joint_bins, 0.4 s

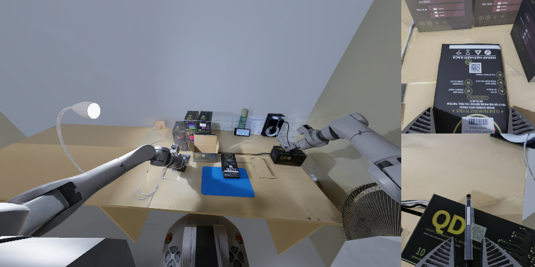R joints -32 -57 -17 -59 9 -52 50, 494 -605 120, 53 2 -85, 18 -98 10, 30. L joints 43 48 45 -106 -88 45 47, 452 169 17, 58 -10 -81, -18 -98 0, 85. Base. Camera -114 24 644, 84 0 -54, 0 -100 0

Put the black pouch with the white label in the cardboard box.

123 121 134 111 130 117 130 68 133 134 123 116 123 126 132 166 128 128 128
